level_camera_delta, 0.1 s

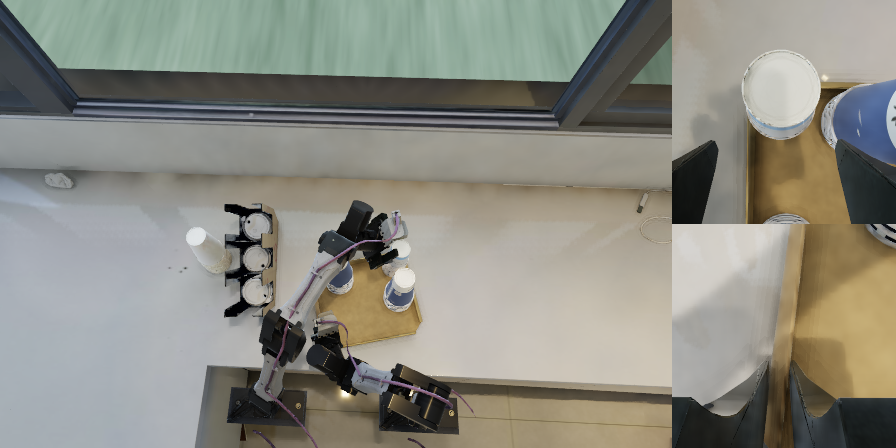R -69 1336 223, -30 48 82, 95 8 31, 13. L 126 1162 420, 78 60 16, 21 -2 -98, 75. Camera 1362, -2 92 39, 100 2 0

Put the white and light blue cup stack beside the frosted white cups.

R500500500500500500488 L512518502500499500499
